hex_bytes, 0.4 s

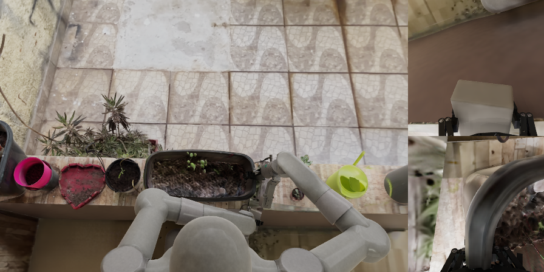R 204 1276 309, -38 93 1, -93 -38 3, 21. L 222 1379 146, 27 95 15, -92 21 31, 64. Camera 1398, 1 93 37, 100 -1 0

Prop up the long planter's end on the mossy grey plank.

80B84D7AE85F80B80EFFF81B8337E47E27DF79540D
